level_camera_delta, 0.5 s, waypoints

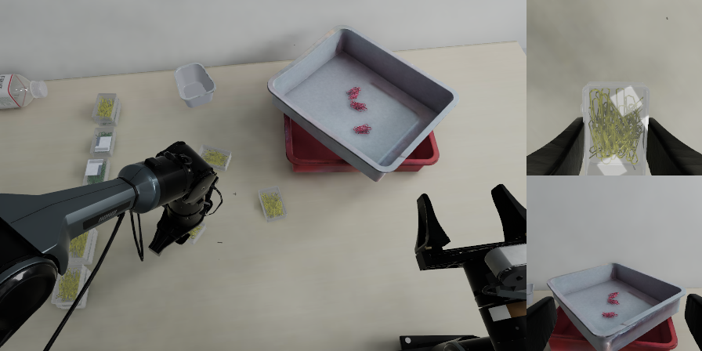R 268 462 223, -14 -3 99, 99 0 14, 100. L -138 665 272, -17 98 8, 53 2 85, 42. Camera 721, 1 87 49, 100 -1 0

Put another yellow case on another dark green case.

R500500500500500500500 L399481524499562499458
